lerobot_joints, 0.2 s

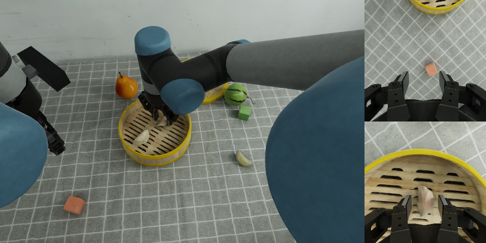R joints -158 -62 101 -129 -90 55, 506 50 55, 0 -1 -100, -55 -84 1, 39. L joints -207 -113 122 -99 -90 19, 346 273 253, 0 0 -100, -72 -69 -1, 45. Camera 84 43 669, 55 -7 -83, -13 -99 0
{"right_j1.pos": -157.9, "right_j2.pos": -62.4, "right_j3.pos": 101.4, "right_j4.pos": -128.8, "right_j5.pos": -90.2, "right_j6.pos": 55.3, "right_grip.pos": 46, "left_j1.pos": -207.3, "left_j2.pos": -113.3, "left_j3.pos": 122.5, "left_j4.pos": -99.2, "left_j5.pos": -89.7, "left_j6.pos": 19.0, "left_grip.pos": 53}

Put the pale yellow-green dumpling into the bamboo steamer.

{"right_j1.pos": -157.9, "right_j2.pos": -62.4, "right_j3.pos": 101.4, "right_j4.pos": -129.0, "right_j5.pos": -90.3, "right_j6.pos": 55.2, "right_grip.pos": 47, "left_j1.pos": -207.3, "left_j2.pos": -113.3, "left_j3.pos": 122.5, "left_j4.pos": -99.2, "left_j5.pos": -89.7, "left_j6.pos": 19.0, "left_grip.pos": 53}
